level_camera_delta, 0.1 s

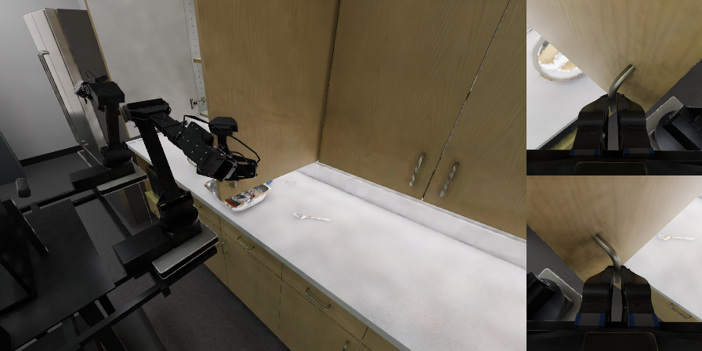R -85 351 583, 10 59 80, 99 0 -12, 7. L -676 352 1151, 79 60 9, 11 0 -99, 7. Camera 780, 0 52 85, 100 0 0

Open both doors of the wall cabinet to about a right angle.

R526495478503503499493 L473497523500495496493
